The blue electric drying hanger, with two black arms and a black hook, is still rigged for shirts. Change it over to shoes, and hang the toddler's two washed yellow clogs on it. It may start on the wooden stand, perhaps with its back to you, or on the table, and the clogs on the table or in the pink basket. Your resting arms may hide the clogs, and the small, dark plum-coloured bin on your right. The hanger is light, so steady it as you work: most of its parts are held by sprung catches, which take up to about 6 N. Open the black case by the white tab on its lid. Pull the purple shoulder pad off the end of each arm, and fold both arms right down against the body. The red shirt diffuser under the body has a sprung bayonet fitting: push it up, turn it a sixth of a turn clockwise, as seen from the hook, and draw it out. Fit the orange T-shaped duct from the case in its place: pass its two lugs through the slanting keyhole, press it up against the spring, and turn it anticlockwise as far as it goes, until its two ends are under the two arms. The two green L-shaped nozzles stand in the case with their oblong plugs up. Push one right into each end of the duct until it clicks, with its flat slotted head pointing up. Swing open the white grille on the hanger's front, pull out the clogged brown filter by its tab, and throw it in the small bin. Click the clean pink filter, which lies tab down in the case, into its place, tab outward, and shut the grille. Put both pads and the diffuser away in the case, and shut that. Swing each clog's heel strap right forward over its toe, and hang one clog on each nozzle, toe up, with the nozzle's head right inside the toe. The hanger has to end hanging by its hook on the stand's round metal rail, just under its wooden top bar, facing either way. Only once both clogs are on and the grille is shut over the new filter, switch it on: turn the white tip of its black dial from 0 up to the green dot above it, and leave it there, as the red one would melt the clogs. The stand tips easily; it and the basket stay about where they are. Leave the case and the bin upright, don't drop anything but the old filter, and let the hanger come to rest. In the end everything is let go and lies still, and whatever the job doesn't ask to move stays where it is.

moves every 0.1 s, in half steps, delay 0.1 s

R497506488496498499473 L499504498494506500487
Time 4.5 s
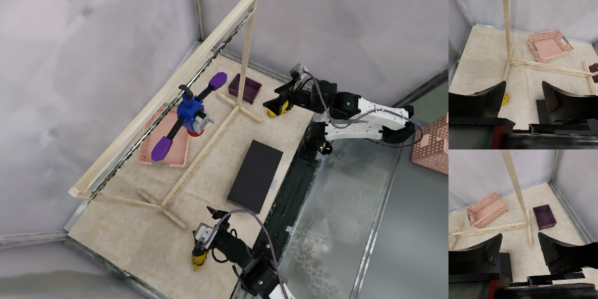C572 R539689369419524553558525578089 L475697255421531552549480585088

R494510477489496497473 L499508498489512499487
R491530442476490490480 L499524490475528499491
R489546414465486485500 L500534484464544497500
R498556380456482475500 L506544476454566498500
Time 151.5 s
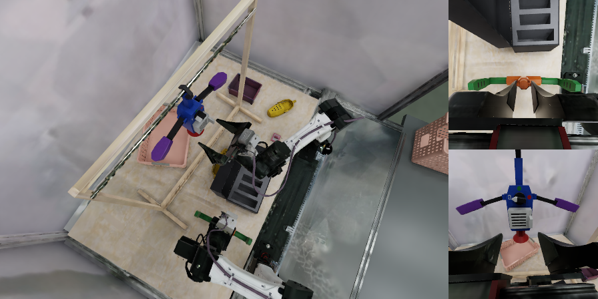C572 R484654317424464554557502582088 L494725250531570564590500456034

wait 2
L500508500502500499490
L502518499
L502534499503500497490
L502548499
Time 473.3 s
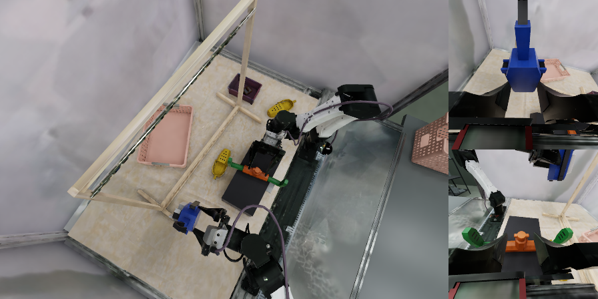C572 R529705300460491409409492540064 L478679261411509544542480589062

R535486551499500498500 L619492580487538499490
R535500544504506491500 L615476579488532503490
R536506532505510486500 L611468580489530507490
R536514519507512479500 L609472582488524509490
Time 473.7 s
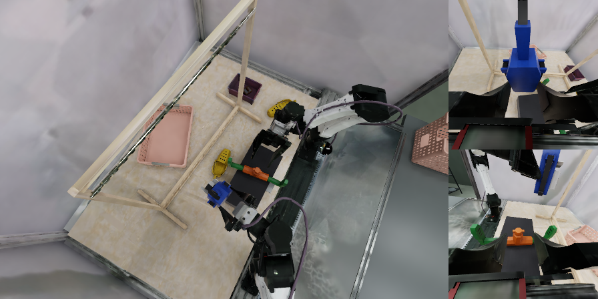C572 R531701307456490411412488545064 L498678274425512565563484576062

R532528520508516475500 L609474580489522513490
R524536527507522471500 L604478577492516515490
R519536530506524469500 L597472575495512514490
R521540532508528467500 L576490560497506513490
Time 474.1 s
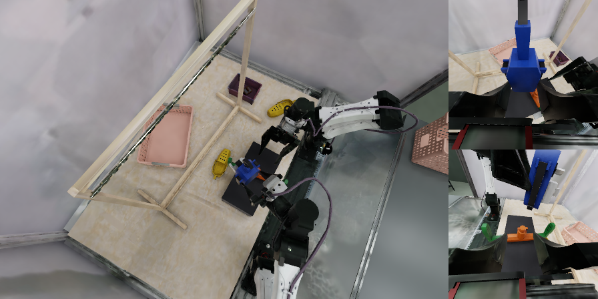C572 R538698310448495415415488552064 L520679291440515578579496562062

R523540533508528467500 L558508546497502513490
R527536532508530467500 L529526523501496510490
R528528534508530469500 L509538510502492508490
R525522531509528471500 L496546499502490506490
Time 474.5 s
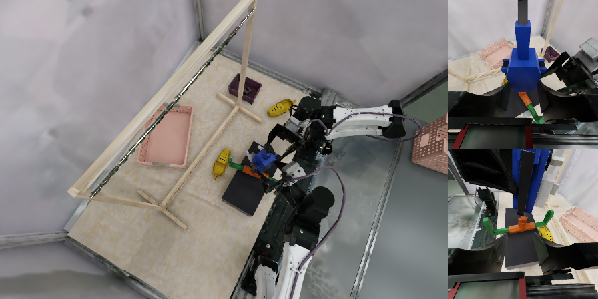C572 R542701313438503421421493562064 L530682298444514581582499557062

R522518529507526473500 L490548494500490506490
R515514523504520478500 L492532494500490506490
R510514520503514481500 L492520494501492504490
R504508514501508487500 L493508496501492504490
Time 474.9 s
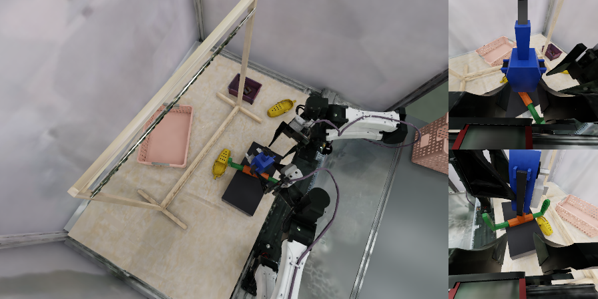C572 R546703316430511430429497570064 L530689298443514581582499558062

R500498508500504492500 L492506494499492504490
R499490502 L492506494497492505490
R498486501 L490508492495492505490
R498486499 L492504492497492505490
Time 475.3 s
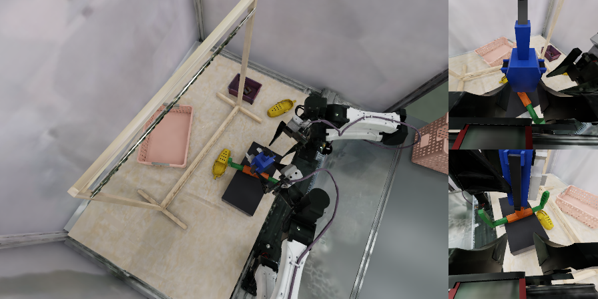C572 R546706318428516432432501573064 L530689299443512581581498558062

R499488496498496501500 L492500494497494503490
R499488496 L492502494497494503490
R498488494 L492502494497494503490
R498488494 L492502494497494505490
R499488496 L492502494497494505490
R499488496 L492502494497494503490
R499488496 L492502494497494503490
R498488494 L492502492497494505490
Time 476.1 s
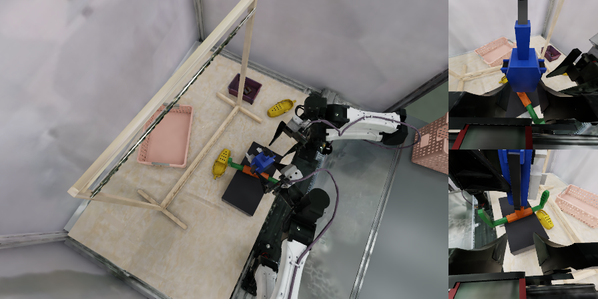C572 R546706318428516433432501573064 L530688299443512581581497558062

R498488494 L492502494497494505490
R499488496 L492502494497494503490
R499488496 L492504492497494505490
R499488496 L492504492497494505490
R498488494 L492504492497494505490
R498488494 L492504492495494505490
R499488496 L492506492495494505490
R499488496 L492506492495494504490
R499488496 L492506494495494504490
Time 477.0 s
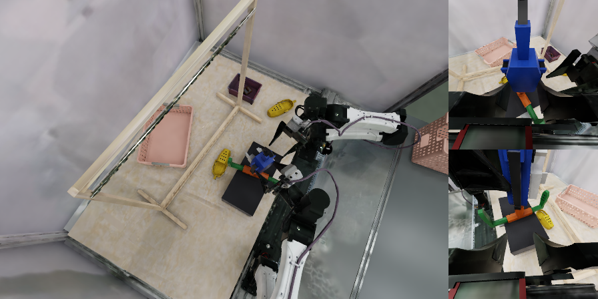C572 R546706318428516433432501573064 L530688299442512581581497558062

R498488494 L492506494495494504490
R498488494 L492508492497494503490
R498488494 L494512491497494503490
R499488496 L493516489499496502490
R497488497 L494522487
R497488497 L494520487
R499488496 L494510487
R499486496 L494502487504496499490
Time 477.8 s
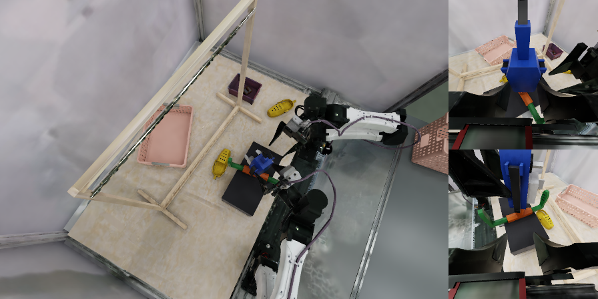C572 R546706318428516433432501573064 L529693298442513581581499558062

R499486496 L494496487506496498490
R499486496 L495496489504496499490
R499486496 L495494491
R499486496 L494494491
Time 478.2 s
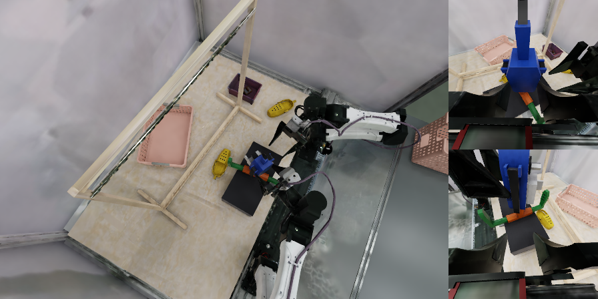C572 R546706318428516433432501573064 L529693298442512581581498558062

R498486494 L494494491
R499488496 L494494491
R501490496 L494494491
R501490496 L494494491
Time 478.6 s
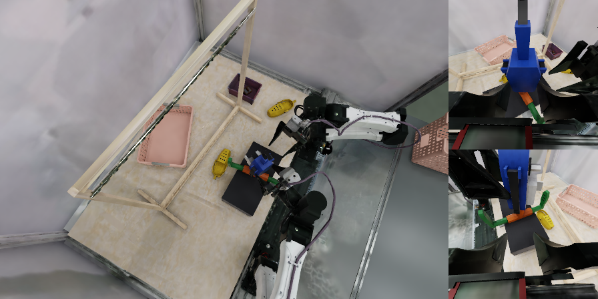C572 R546705318429516432431502573064 L529693297442512581581498558062

R501490496 L495496491
R501490498 L496498493
R501490498 L499502496
R501490496 L499504498
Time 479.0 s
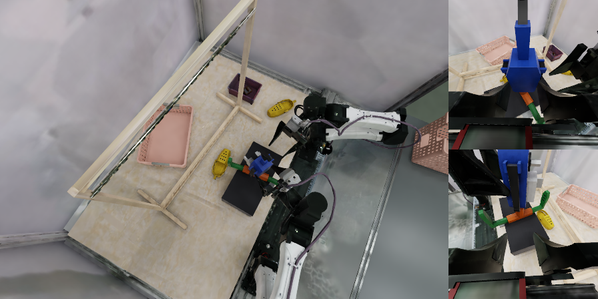C572 R546705318429516432431502572064 L529692297441511580580497559062

R499492498 L500504500
R499492498 L500504500
R499492498 L500504500
R499492498 L500506500
R499492498 L500504500
R499492498 L500504500
R499492498 L500504500
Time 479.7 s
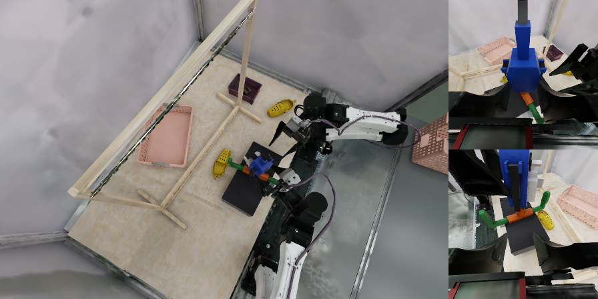C572 R546705318429516431431502572064 L529692297441511580580497560062

R499492498 L500504500
R498494499 L500504500
R498494499 L500504500
R498496499 L500504500
R499496498 L500504500
R499496498 L500504500
L500504500
R499496498 L500504500
R500496500
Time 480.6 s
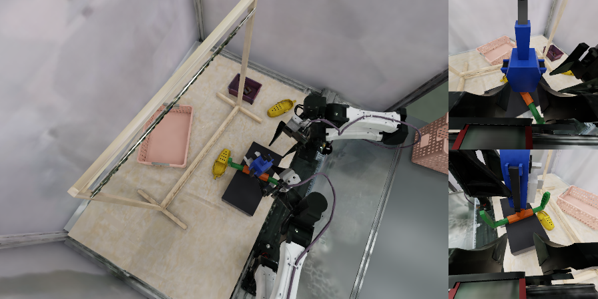C572 R546705318429516431430502572064 L529692296441511580580497560062

R500496500
hold
R499496498 L501506502
L499508502499498502490
L499510502
L499512502497498503490
L499510502
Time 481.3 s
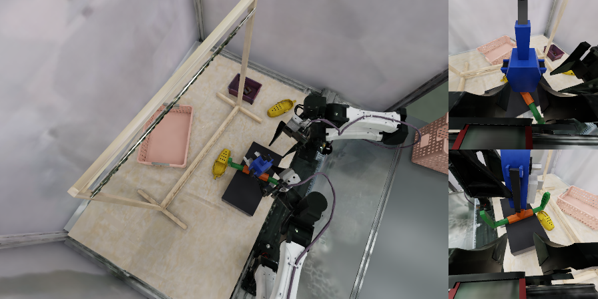C572 R546705318429515431430501572064 L529693296440512579580498560062

L501508502
L501506502
L501506502
L501506502
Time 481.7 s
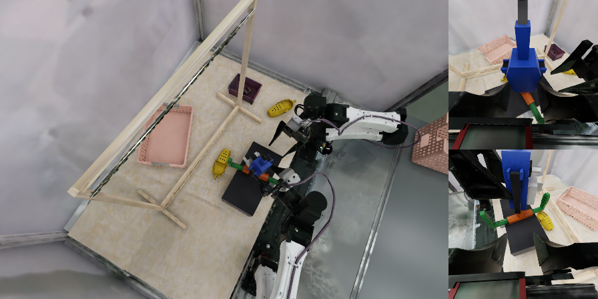C572 R546704318429515431430501572064 L529693297440512579580499560062

L501504502
L501504502
L501504502
hold
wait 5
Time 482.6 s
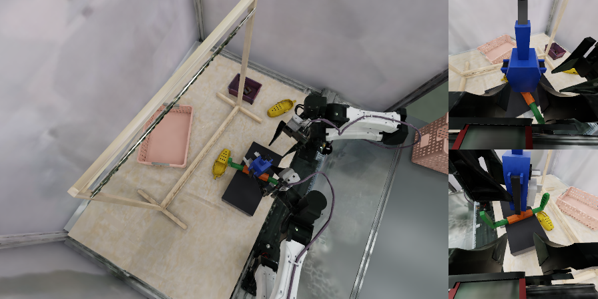C572 R546704318429515431431501572064 L529694297440512579580499560062

hold
hold
hold
hold
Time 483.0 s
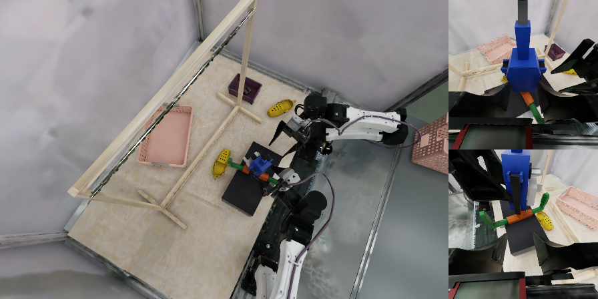C572 R546704318429515431431501572064 L529694297440512579580499561062

L500502500
L500504500499498502490
L501508502
L501510502497498503490
L499510504
L499508502496500501490
L499504502
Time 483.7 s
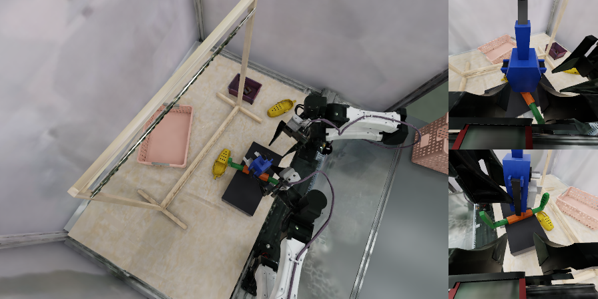C572 R546704318429515431431501572064 L529695297439512579579501561062

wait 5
L499512498496500499490
L500522494
L500536492488502503490
L499550490483502505490
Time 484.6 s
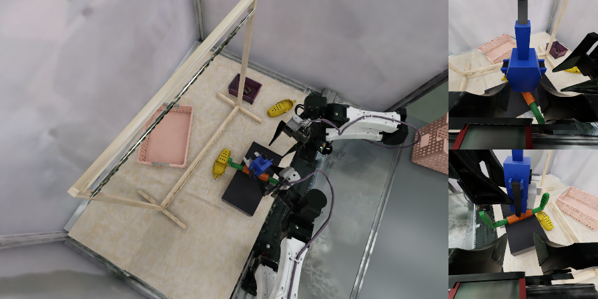C572 R546704318429515431431501572064 L529696297439513578579503561062

L498564484474504509490
L499584480462506512490
L497600474452508515490
L495612468445510519490
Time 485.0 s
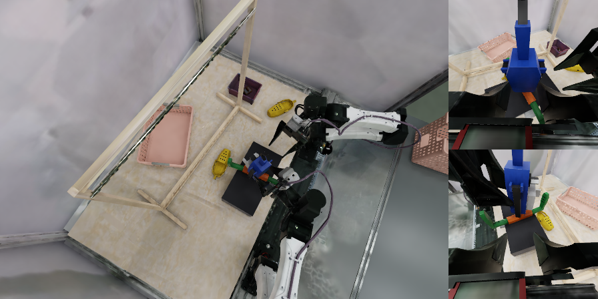C572 R546704318429515431431501572064 L529697297439513578579503561062

L495614466445512519490
L492614465445514519490
L488626458441524518490
L486638450434536516490
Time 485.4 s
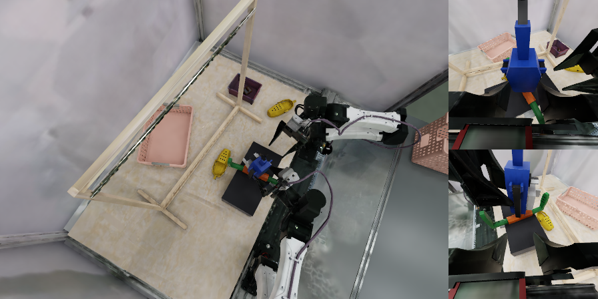C572 R546704318429515431431501572064 L528697297440513579579502561062

L487656444427550514490
L488672439419558514490
L493688436413562509490
L496700431410564506490
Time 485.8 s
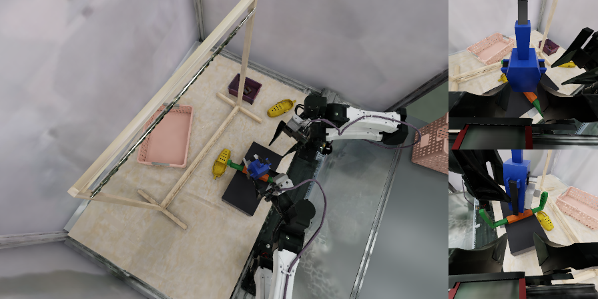C572 R546704318429515431431501572064 L526697294457514589590497544062

L503708429409566500490
L508718423408566496490
L514716424410566489490
L521716424414566482490
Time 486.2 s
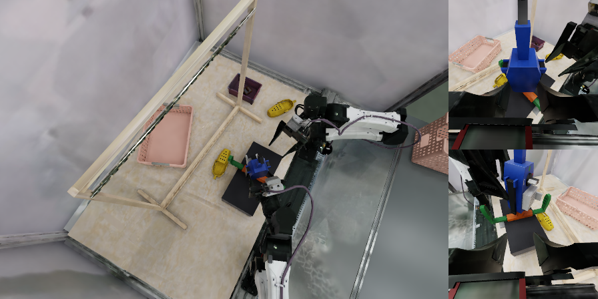C572 R546704318429515431431501572064 L525697295479515596597496522062

L526704427419564476490
L531694431426564470490
L534678441433564466490
L536662451438564463490
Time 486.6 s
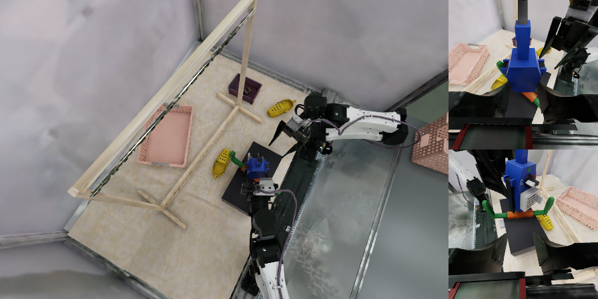C572 R546704318429515431431501572064 L523697295503515599600497497062

L537646459444564463490
L537628467451564464490
L535616470455564465490
L531602475462560467490
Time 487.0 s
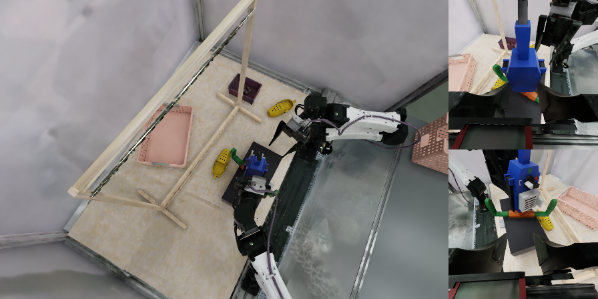C572 R546704318429515431431501572064 L522697296529515595596498471062

L529600471460546467490
L530600467459532470490
L529578469467520478490
L526556474477514484490
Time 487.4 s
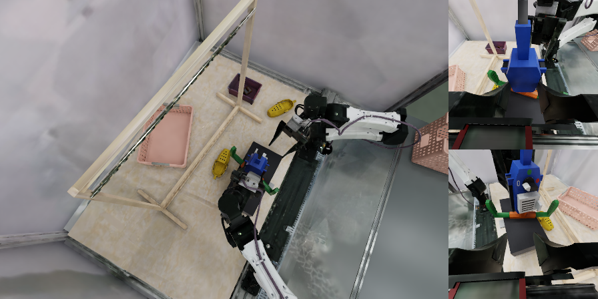C572 R546704318429515431431501572064 L522697298548513587588499452062

L523538479484508488490
L523524485491506490490
L522508488496502495490
L518492491504498499490
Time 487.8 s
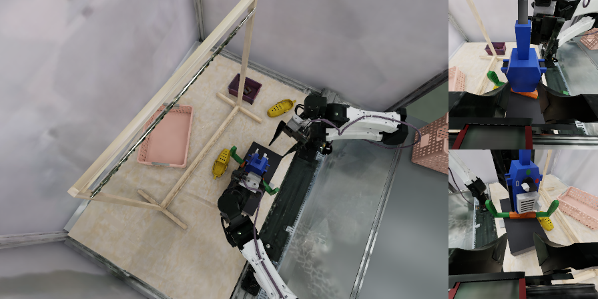C572 R546704318429515431431501572064 L522697298548513587588500452062

L516492491
L516492491
L516492491501506498490
L516492491503506497490
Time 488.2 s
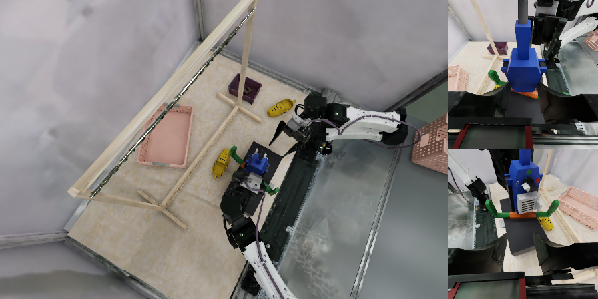C572 R546704318429515431431501572064 L522697298545513588589500455062

L516492491503506497490
L516492491503506497490
L516492491501508498490
L516492491501508498490
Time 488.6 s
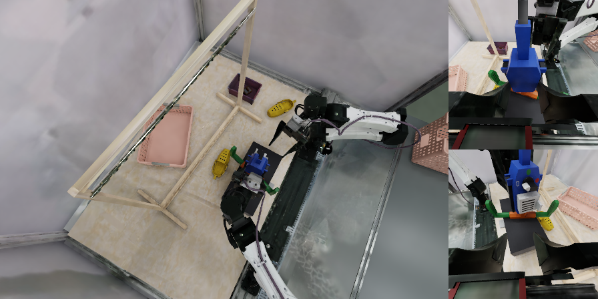C572 R546704318429515431431501572064 L522697298545513589589500455062

L516492491501508498490
L516492491501508498490
L516492491501508498490
L516492491501508498490
L516492491501508498490
L516492491501508498490
L514494492501506498490
L511494493502506499490
L507494496
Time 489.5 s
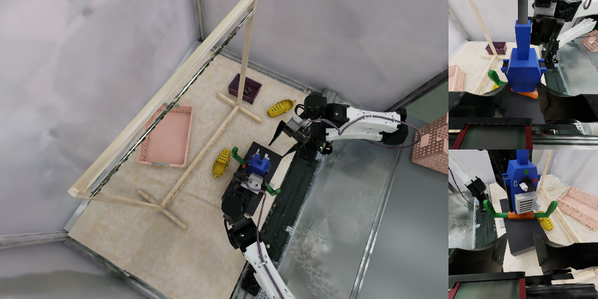C572 R546704318429515431431501572064 L524697297546513588589499454062

L504494499
L502494499
L502494499
L502494499
L502494499
L502494499
L502494499
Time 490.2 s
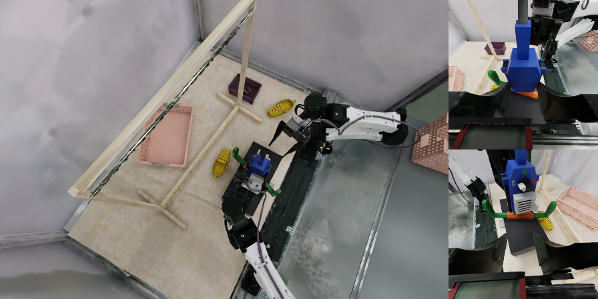C572 R546704318429515431431501572064 L524697297547513588588498453062

L500494500
L500494500
L498494501
L496494501
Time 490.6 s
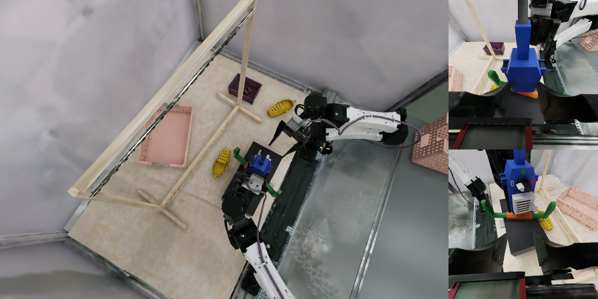C572 R546704318429515431431501572064 L525697297548513587588498452062

L497494503
L500488500505492503490
L503480497507484504490
L505476496505468505490
L498476501505452505490
L488484508502438501490
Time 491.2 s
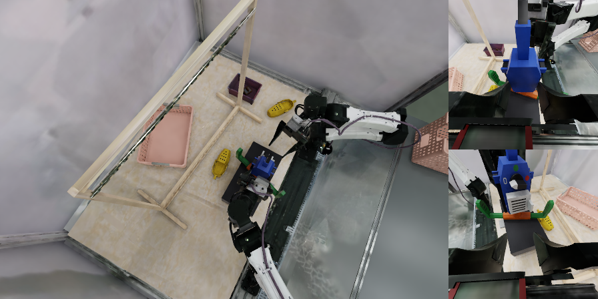C572 R546704318429515431431501572064 L528695295545511589589500455062

L474496511500430500490
L462504514499422496490
L454502515499418498490
L450496516502416499490
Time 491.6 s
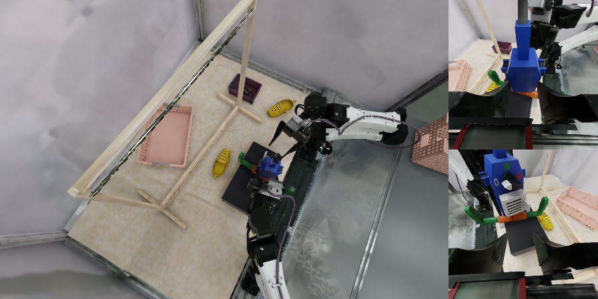C572 R546704318429515431431501572064 L534696294523514596597500477062

L446486515506414500490
L444484513511416501490
L441486510513418501490
L436516503501430504490
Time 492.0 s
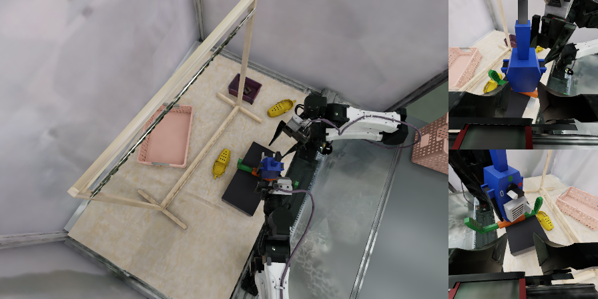C572 R546704318429515431431501572064 L536697295499517599600502501062

L435550497489442507490
L437588482472456510490
L440626469454466515490
L443662449437472521490
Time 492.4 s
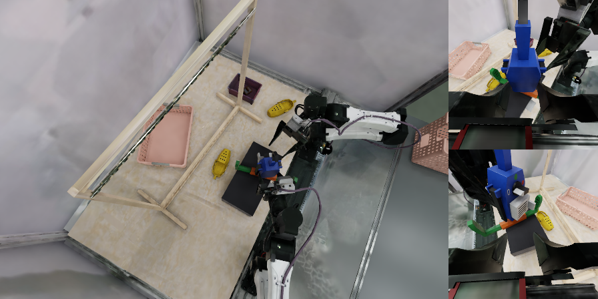C572 R546704318429515431431501572064 L534697296488515598599500513062

L442696431420474526490
L438714417410476529490
L436730403401476531490
L438732401400480529490
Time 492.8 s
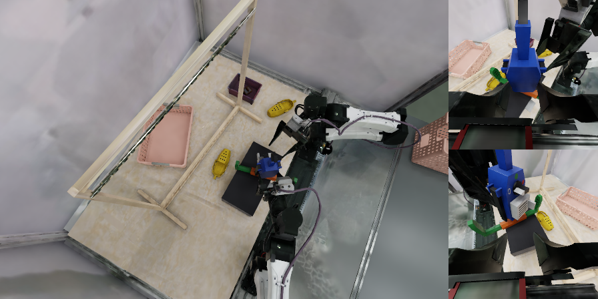C572 R546704318429515431431501572064 L534697295487515598599499513062

L437736399398484528490
L443746391394498514490
L448758386391514503490
L457754389394524492490
L467748395398530482490
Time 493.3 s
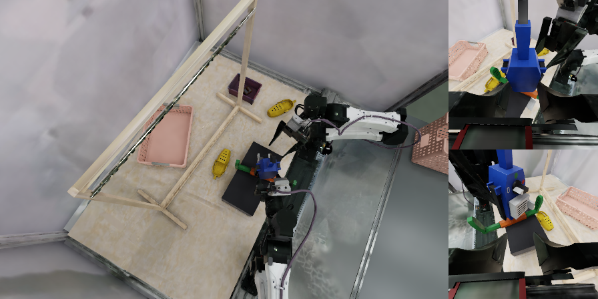C572 R546704318429515431431501572064 L533697294496515599600497504062

L477734409405532478490
L484720419411536470490
L490702434419538468490
L492688448426538464490
